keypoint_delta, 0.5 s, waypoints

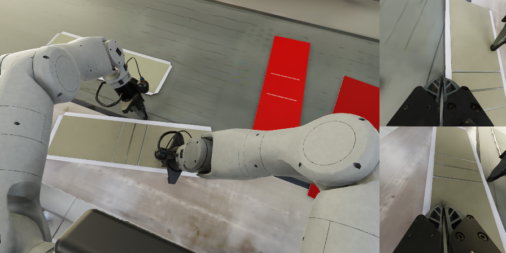R -101 758 302, -55 79 27, 13 -24 96, 0. L -166 758 472, 36 89 -27, -12 -24 -96, 0. Camera 771, 0 87 49, 100 0 0

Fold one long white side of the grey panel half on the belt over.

R499500501502500498501500498 L502499495498502501498502501
